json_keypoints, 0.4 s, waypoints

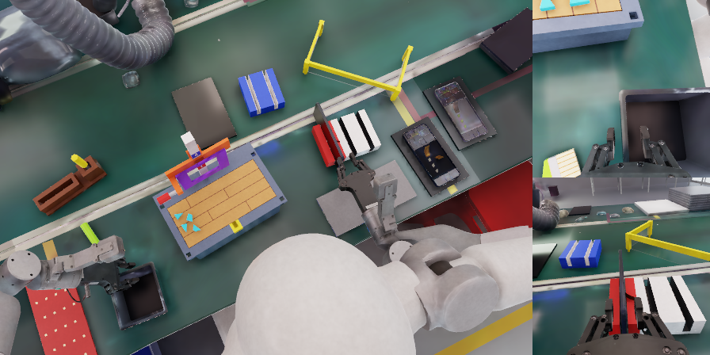R 300 -273 100, 99 -7 -16, -8 -100 -1, 25. L 282 306 57, -18 -54 -82, -98 7 17, 31. Camera 90 43 1037, 26 -12 -96, -42 -91 0
{"right": {"points": [182.0, -264.1, 118.4, 301.9, -250.5, 99.9, 298.5, -295.3, 99.7]}, "left": {"points": [303.8, 371.1, 155.8, 257.2, 307.7, 61.8, 307.1, 304.1, 53.2]}}

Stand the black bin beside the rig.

{"right": {"points": [182.0, -264.1, 118.3, 302.0, -250.2, 100.0, 298.5, -295.6, 99.7]}, "left": {"points": [304.5, 371.3, 155.9, 273.5, 306.6, 59.2, 293.2, 305.2, 55.9]}}
